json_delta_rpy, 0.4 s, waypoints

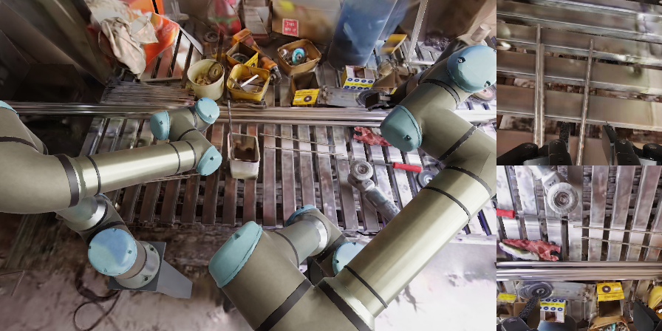R 374 -397 426, 48 0 -88, 0 100 0, 87. L 391 269 115, 3 56 -83, 99 9 9, 33. Camera -155 -41 1014, 49 1 -87, 5 -100 1

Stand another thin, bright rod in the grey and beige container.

{"right": {"grip": 1.00}, "left": {"position": {"x": 2.2, "y": 21.6, "z": -52.2}, "rotation": {"roll": 5.5, "pitch": 6.0, "yaw": -6.2}}}
